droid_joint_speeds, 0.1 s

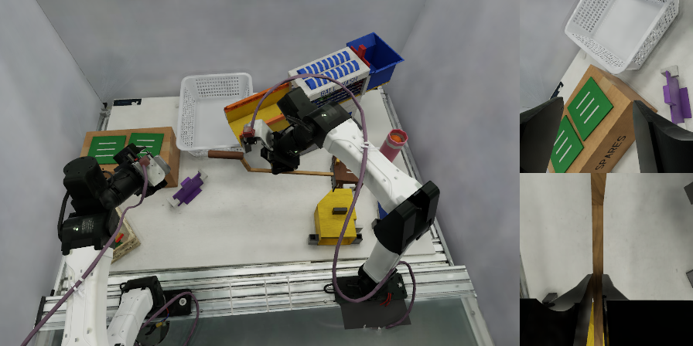R joints 32 99 102 -69 -29 -44, 285 -52 228, 5 61 -79, 99 -12 -3, 9. L joints 5 47 55 -28 36 54, 288 253 302, 81 -52 -28, -56 -53 -64, 65. Camera -141 10 932, 51 -3 -86, -7 -100 -1

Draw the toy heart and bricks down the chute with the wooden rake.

[-0.01, -0.01, -0.02, 0.01, -0.03, -0.02, 1.00, -0.04, 0.07, -0.14, 0.25, 0.34, 0.52, 0.22]
